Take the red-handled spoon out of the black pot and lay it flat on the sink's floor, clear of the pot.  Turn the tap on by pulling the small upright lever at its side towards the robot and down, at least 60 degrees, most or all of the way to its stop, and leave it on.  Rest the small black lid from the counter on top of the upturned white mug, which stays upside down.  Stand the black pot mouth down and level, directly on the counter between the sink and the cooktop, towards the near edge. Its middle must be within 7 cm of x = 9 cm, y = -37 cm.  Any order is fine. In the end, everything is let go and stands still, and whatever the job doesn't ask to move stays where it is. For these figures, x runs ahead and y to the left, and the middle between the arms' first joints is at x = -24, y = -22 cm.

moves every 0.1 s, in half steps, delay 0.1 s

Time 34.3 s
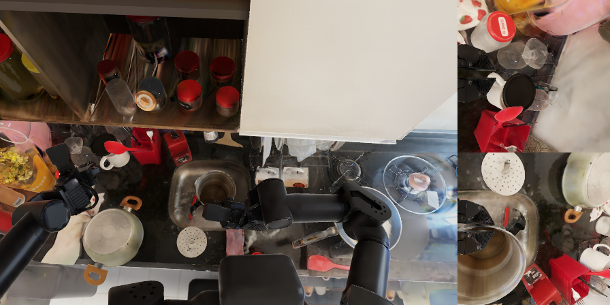C564 R487758320449579535519471594008e596702297 L381734350475573564592498539011e385655231

R501492513 L512494477505514504500
R499492510 L510494481504512502500
R497492511 L509494483504510502500
R498492508 L505496485504508502500
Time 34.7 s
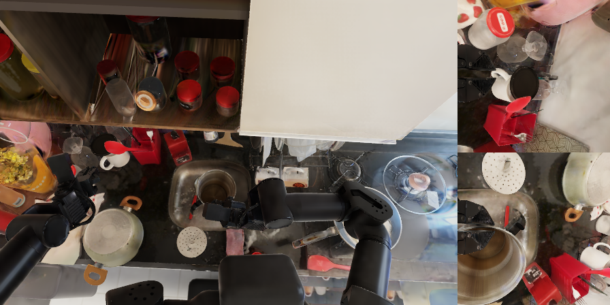C564 R487757321450579536520470593008e596701298 L384733346480570569596499529011e387650225

R499494505 L507498489503508501500
R499498503e500486504 L505498493
Re500486504 L505496493501504502500
R504502502 L507496492504506502500
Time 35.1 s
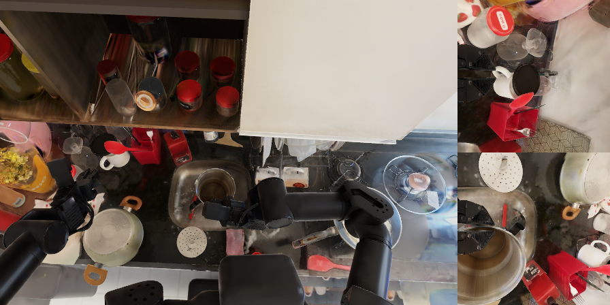C564 R486756322449578537520469593008e596700298 L385733344484568571597499523011e388649222

L506496490504506502500
L503498494
hold
hold
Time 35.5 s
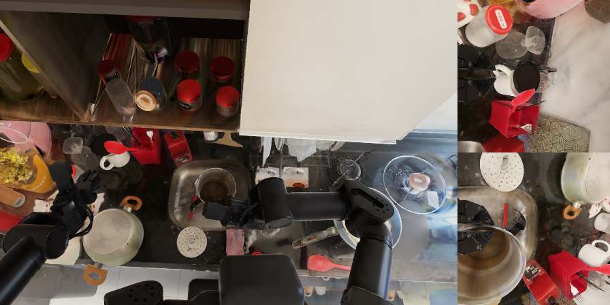C564 R487756322449578537520469593008e596699298 L386733343485567573598500521011e389648221

hold
hold
hold
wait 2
R499498498504500502494 L506502494499504494537
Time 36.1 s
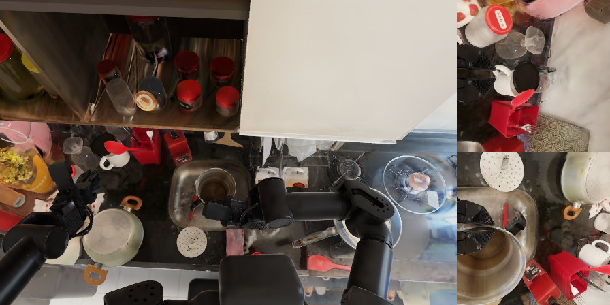C564 R487757322449578537520469593008e597699298 L386732343485567573598500521011e389648220

R500494496507500505494 L513502490497506490537
R498492489514498508494 L516502484494508482528
R497488488520496511494 L526500481494514473510
R499488482522496515494 L524498477493514472500
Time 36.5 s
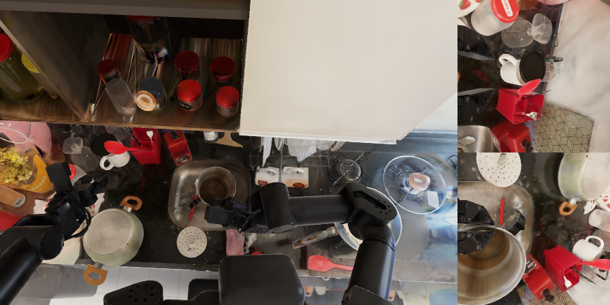C564 R486755322446572543522462590008e599701296 L392733340498570571598489513046e390647219

R501488481523496516494 L524500474492514470500
R501490478522496515494 L529500474494516469500
R500490477522496515494 L527500475494516469500
R500488477522496515494 L529502474492516470500
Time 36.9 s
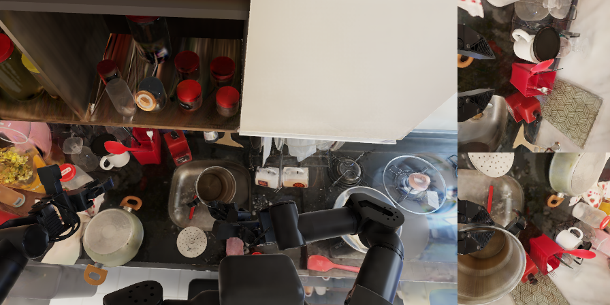C564 R486751320438556554525449582008e607704291 L399733335524571566594467502047e391646218

R501490478522496515494 L530504476491516468500
R501488478522496515494e528522468 L534506475491516468500
R501490478521496516494e526522469 L533506476491516468500
R499490475521496516494 L534506475491516468500
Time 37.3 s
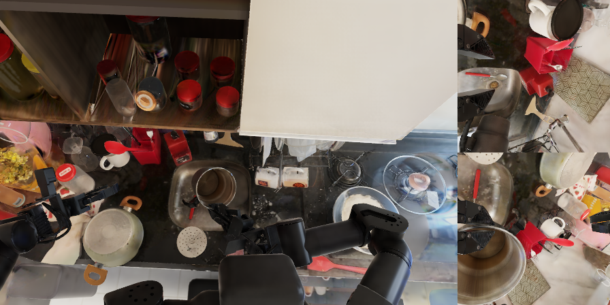C564 R486747318431538561530437572008e612708285 L407733329549566557583445493047e389648221

R500492477522496515494 L533506476492516470500
R500490477522496515494 L534506475491518468500
R503492482522498515494 L534506475491518468500
R503490485522498515494 L535506477491516468500
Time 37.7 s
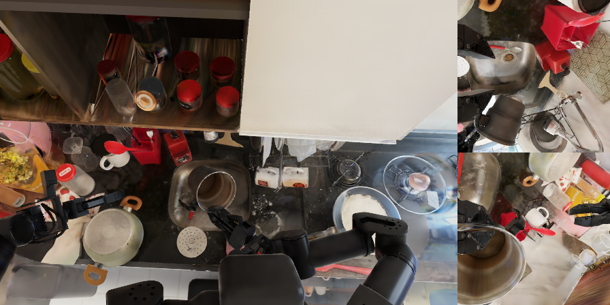C564 R486743315426518565536429561008e616710281 L415733323570555546566426487047e386653226

R502490483522496515494 L537506476491516468500
R500490484522496515494 L537508476491518468500
R501490486522498515494 L537508476491518468500
R500488484523498516494 L537506476492518466500
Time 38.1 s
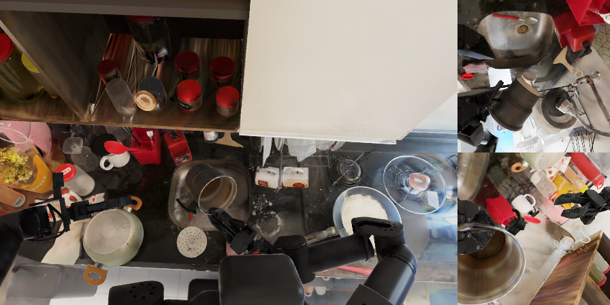C564 R486740313424498565543424548007e616712280 L423733318586539532545412484047e384660233

R499488482523496516494e493524488 L539506475492518466500
R499490482522496515494e491524489 L543508478491516468500
R501488486522498515494 L544504477491518468500
R500486484522498515494 L551502480491518468500
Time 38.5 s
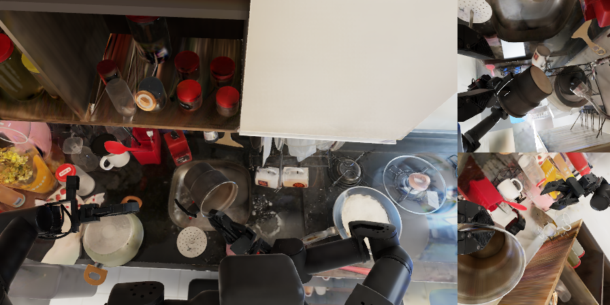C564 R486737310424478561551422535007e614716278 L431733312597517518520403485047e382670239

R500488484521498513494 L561500486492516470500
R497492488515498510494 L565498485493516472500
R498494492508498507494 L559496487492514474500
R499494494505498504494 L545498490494510482500
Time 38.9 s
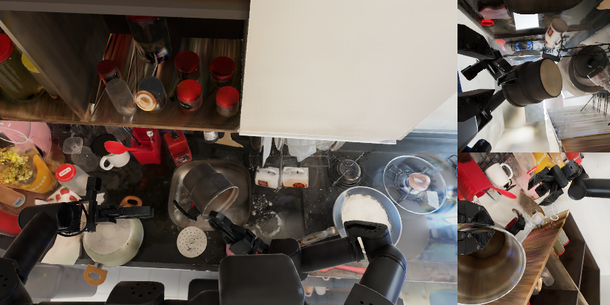C564 R486735308426464556557422526007e611718279 L443732309600498507498401489047e382679245

R499496494 L537498492496508486500
R499496494 L533498493496508486500
R499496494 L530498492497508488500
R500496496 L525500495497506490500
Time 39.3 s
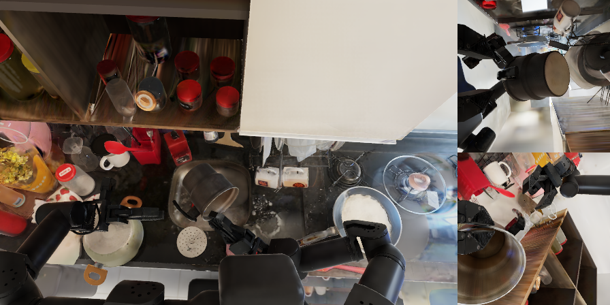C564 R486735308426463556557422525007e611718279 L450731307599487501487401492047e383685248

R500496496 L519500496498504492500
R500496496 L512500497499502494500
R501498497 L511500496498502497500
L514500496497504495500
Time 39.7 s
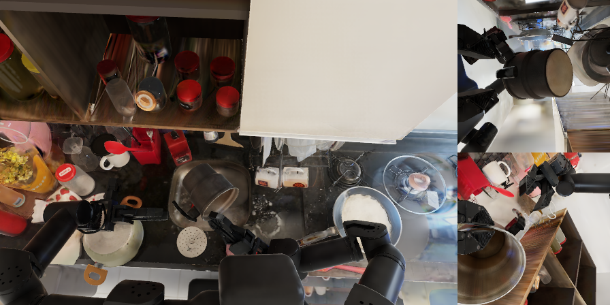C564 R486734308426462555558422525007e611718279 L453731307598482499482402494047e383688250

L514502496499504494500
L513500499499502494500
L509502499
L503502498
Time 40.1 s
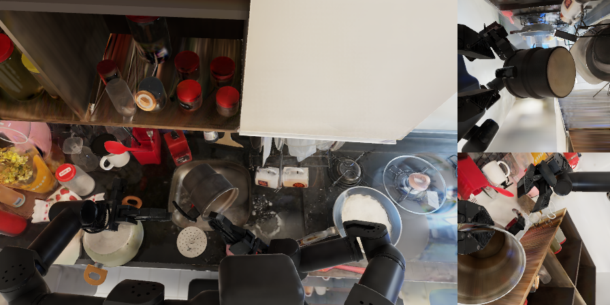C564 R486734308426462555558422525007e611718279 L456730306598479497479402495047e384690251

hold
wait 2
L511500498
L522498499
L541494495497502499500
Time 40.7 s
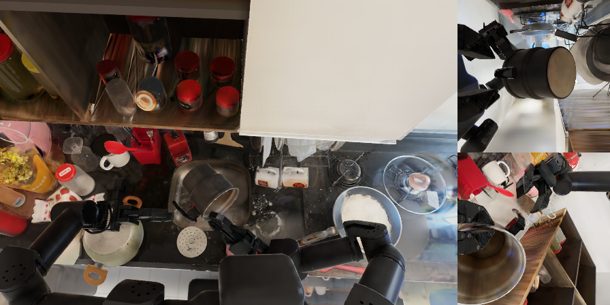C564 R486734308426462555558422525007e611718279 L457730306598479497478402495047e384690251

L552492493
L535492493
L529494495
L533494497498500501500
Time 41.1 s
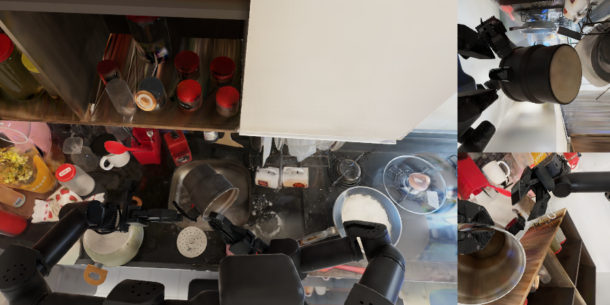C564 R486734308426462555558422525007e611718279 L465729305598478497478402497047e384690251

L533492497
L521494497
L518496499
L518496499
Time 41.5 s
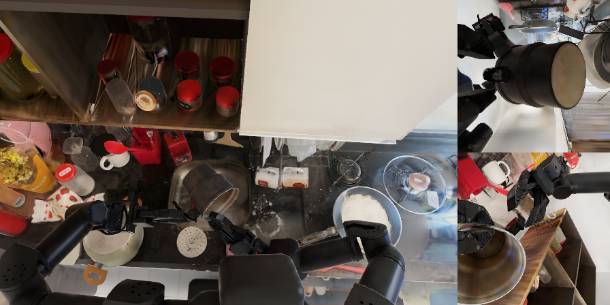C564 R486734308426462555558422525007e611718279 L471728304598479497479402498047e384690251

L518496499
L513496499
L512498500
L510498501
